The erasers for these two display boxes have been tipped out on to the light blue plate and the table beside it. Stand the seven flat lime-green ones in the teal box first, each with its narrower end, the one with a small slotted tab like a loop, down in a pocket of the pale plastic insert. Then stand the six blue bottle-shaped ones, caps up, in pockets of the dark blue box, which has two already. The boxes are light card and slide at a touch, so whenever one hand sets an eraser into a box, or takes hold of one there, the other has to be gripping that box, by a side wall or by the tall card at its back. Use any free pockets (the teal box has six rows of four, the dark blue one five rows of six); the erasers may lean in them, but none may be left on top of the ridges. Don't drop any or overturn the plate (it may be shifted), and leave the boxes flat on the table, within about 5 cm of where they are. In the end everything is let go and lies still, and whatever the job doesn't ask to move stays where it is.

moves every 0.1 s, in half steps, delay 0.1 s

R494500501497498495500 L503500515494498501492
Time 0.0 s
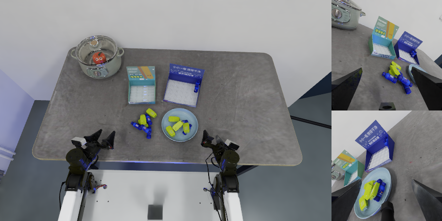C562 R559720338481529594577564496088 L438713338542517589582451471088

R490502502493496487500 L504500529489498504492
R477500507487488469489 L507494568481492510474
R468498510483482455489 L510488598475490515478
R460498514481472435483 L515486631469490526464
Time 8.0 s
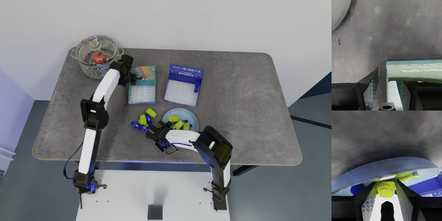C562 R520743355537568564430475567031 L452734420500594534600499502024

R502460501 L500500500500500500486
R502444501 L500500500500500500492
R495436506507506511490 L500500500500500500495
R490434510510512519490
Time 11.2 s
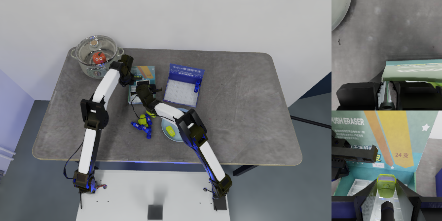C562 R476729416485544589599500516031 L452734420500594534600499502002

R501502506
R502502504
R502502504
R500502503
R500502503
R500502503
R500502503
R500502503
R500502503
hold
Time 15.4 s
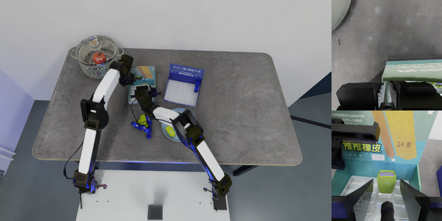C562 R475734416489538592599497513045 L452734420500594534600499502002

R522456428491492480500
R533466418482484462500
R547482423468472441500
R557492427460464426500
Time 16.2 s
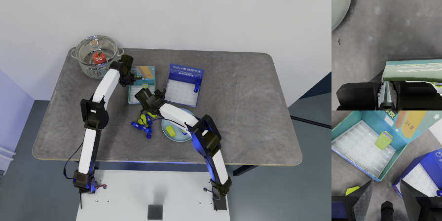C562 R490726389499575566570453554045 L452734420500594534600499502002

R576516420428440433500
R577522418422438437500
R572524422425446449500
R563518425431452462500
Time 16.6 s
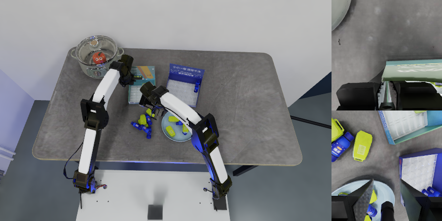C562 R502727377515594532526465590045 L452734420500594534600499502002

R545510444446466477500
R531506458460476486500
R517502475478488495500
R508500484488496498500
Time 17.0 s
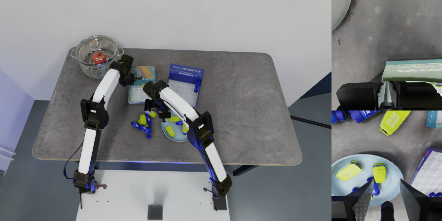C562 R509729370525596509504490599045 L452734420500594534600499502002

R505500491494500501500
R505500491
R503498493
R503498493
R505498491
R505500491
R503500493
R503498493
R503498493
R503498493
R503498493
R506510489491500498500
R509522486488498493500
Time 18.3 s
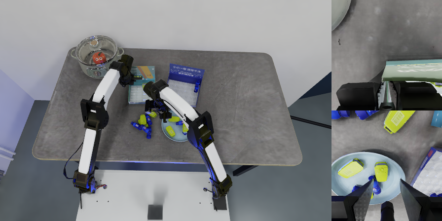C562 R510730369526596507503492600045 L452734420500594534600499502002

R517546483482498488500
R521560481477498484500
R523558485482500488500
R524548486488500493500
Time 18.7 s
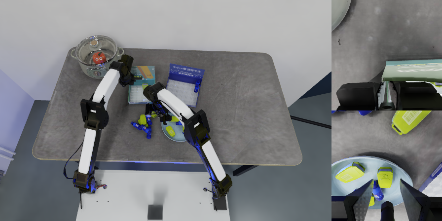C562 R512739367533594499502501600045 L452734420500594534600499502002

R518530491
R511518496
R507504498499500502495
R505504497497500500495
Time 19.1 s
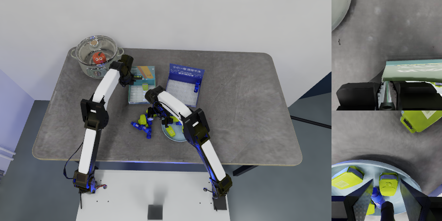C562 R514744366535594497502503600045 L452734420500594534600499502002

R505504497497500500482
R507504495494500501485
R506502492494502501484
R505498491493502502487
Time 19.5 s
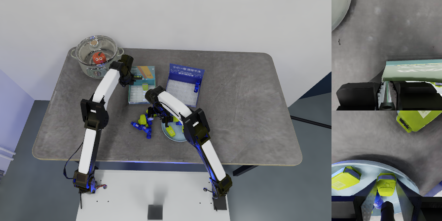C562 R514744367536593499501501600032 L452734420500594534600499502002

R505498491493502502487
R505498491494502501488
R503500490493500499490
R503500490493500499490
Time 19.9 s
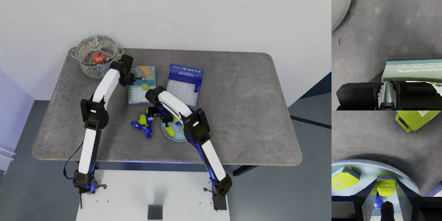C562 R514744367535594498502501600031 L452734420500594534600499502002

R504498488494500501490
R503498490
R503500490
R503500490
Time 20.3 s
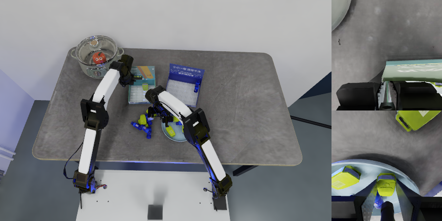C562 R514744367536593498502502600031 L452734420500594534600499502002

R503500490
R503500490
R503498490
R503498490494500501490
R502500491
R502500491
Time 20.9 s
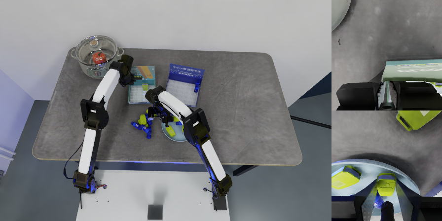C562 R514744367536593498502502600031 L452734420500594534600499502002

R502498491
R502498491
R502490491
R502482491
R495464496506506505490
R488450498516510505490
R464436509540520512490
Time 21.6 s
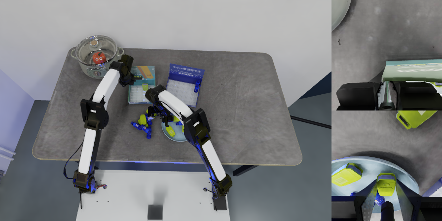C562 R514741367534594499503500600031 L452734420500594534600499502002

R445434517557530515490
R426440525573544528490
R417446533584554540490
R412450539585560554490
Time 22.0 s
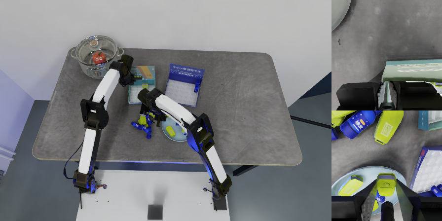C562 R503731370526593527522467592031 L452734420500594534600499502002

R408452541583560565490
R409456542576560575490
R412460542572558582490
R415464541567556588490
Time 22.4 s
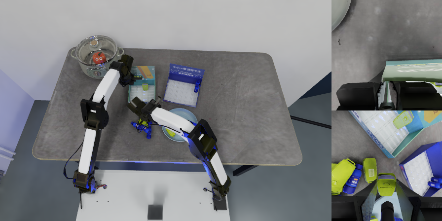C562 R487726375510577563565447554031 L452734420500594534600499502002

R415464541564552593490
R423470551553546590490
R435486555542538581490
R459496570529526557490
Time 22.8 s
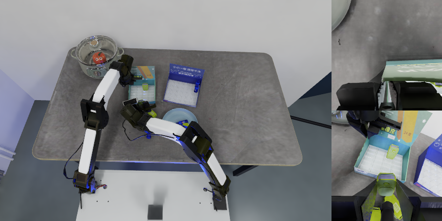C562 R471724383498552585596477516031 L452734420500594534600499502002

R473498581520518539490
R491500588511512522490
R499506584507506511490
R498508573
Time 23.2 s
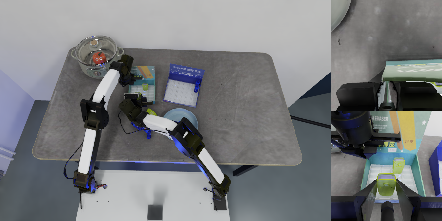C562 R467726397498542591600497504031 L452734420500594534600499502002

R497508564
R497510552
R499512543
R500510528
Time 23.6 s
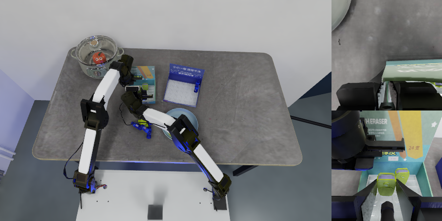C562 R466728408498541591600499503031 L452734420500594534600499502002

R499506520
R500502510
R501500506
R502498504
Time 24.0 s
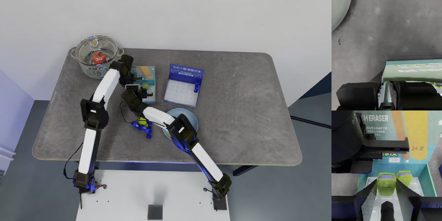C562 R466729411497541591600499503031 L452734420500594534600499502002

R502498504
R502498504
R502498504
R502498504
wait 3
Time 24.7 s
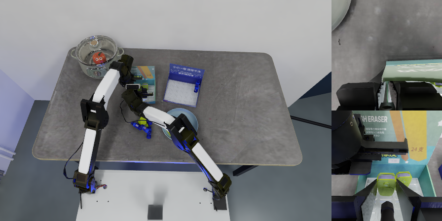C562 R466729412498541591600499503031 L452734420500594534600499502002

R500502500
R500504500501498498490
R500512500
R500518500
R500520500
R501522498
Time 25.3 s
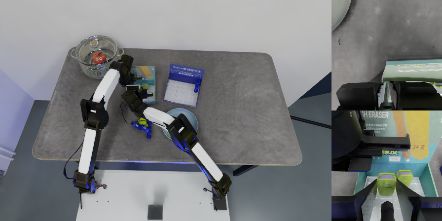C562 R466731411497541591600498504031 L452734420500594534600499502002

R501518498
R500514500
R500508500
R500504500
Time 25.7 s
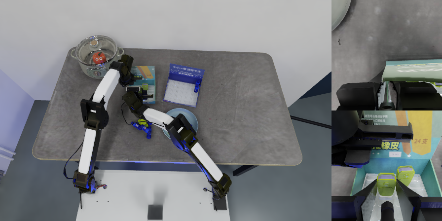C562 R466734411497541591600498504031 L452734420500594534600499502002

hold
hold
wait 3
R501502498498500499514
R501502498498500499506
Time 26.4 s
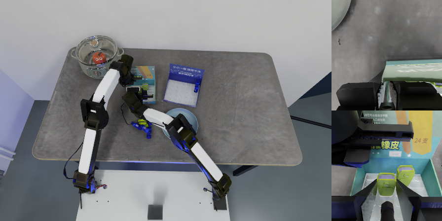C562 R466734411497541591600498504031 L452734420500594534600499502002

hold
hold
hold
hold
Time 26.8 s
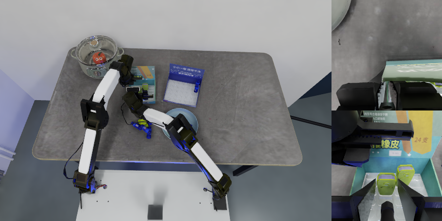C562 R466734411497541591600497504037 L452734420500594534600499502002

hold
R500498500500500500508
R498496499502500501508
R500486490502500501506
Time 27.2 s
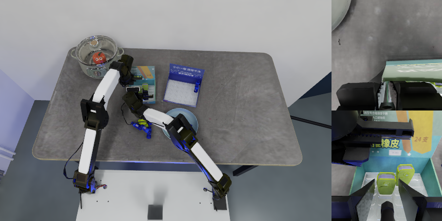C562 R466735411497541591600497504042 L452734420500594534600499502002

R500476482
R498458458501498496500
R498446436502496491500
R501454423497484472500
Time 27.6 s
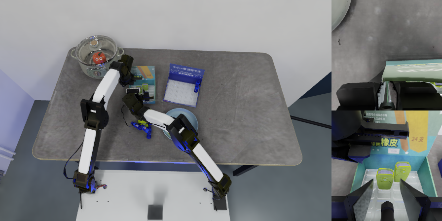C562 R467732406497542591600495506045 L452734420500594534600499502002

R503466423494474454500
R511480436491458428500
R511488445488446413500
R510492449486436406495
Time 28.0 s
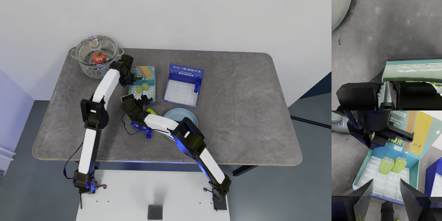C562 R467727394495547588593471521045 L452734420500594534600499502002

R508494449485432405495
R506494448486428406495
R507496447486424409500
R507494447487420412500
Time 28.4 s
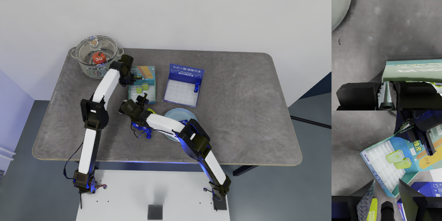C562 R470727384491562578538430560040 L452734420500594534600499502002

R509498448487416415500
R509502445487414417500
R509500445488410420500
R507502444485408423500
